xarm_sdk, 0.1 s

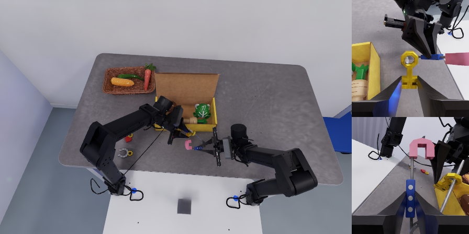R 181 -54 110, -10 98 -18, 92 16 35, 14. L 236 6 127, -14 -80 -59, -99 17 1, 24. Camera -160 45 957, 50 2 -86, 7 -100 2
right.set_servo_cartesian([180.6, -54.4, 109.6, 117.5, -66.9, 160.3])
right.set_gripper_position(133)
left.set_servo_cartesian([236.4, 6.3, 127.0, 178.9, -53.9, -98.6])
left.set_gripper_position(231)

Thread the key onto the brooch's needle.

right.set_servo_cartesian([180.3, -55.4, 104.4, 121.5, -68.0, 155.6])
right.set_gripper_position(0)
left.set_servo_cartesian([236.2, -1.2, 116.8, 179.8, -54.3, -98.9])
left.set_gripper_position(163)
